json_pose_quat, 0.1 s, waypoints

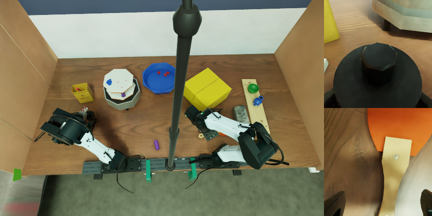R 171 -221 53, 23 -36 -91, -91 -41 -7, 73. L 265 442 44, 82 -39 -42, -42 -91 3, 58. Camera -189 46 992, 47 -1 -88, -4 -100 0
{"right": {"position": [0.171, -0.221, 0.053], "rotation": [0.089, 0.815, -0.537, 0.198], "gripper": 0.073}, "left": {"position": [0.265, 0.442, 0.044], "rotation": [0.126, 0.825, -0.173, 0.522], "gripper": 0.058}}

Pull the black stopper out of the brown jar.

{"right": {"position": [0.174, -0.207, 0.053], "rotation": [0.053, 0.863, -0.444, 0.235], "gripper": 0.074}, "left": {"position": [0.266, 0.402, 0.081], "rotation": [0.142, 0.806, -0.243, 0.521], "gripper": 0.040}}
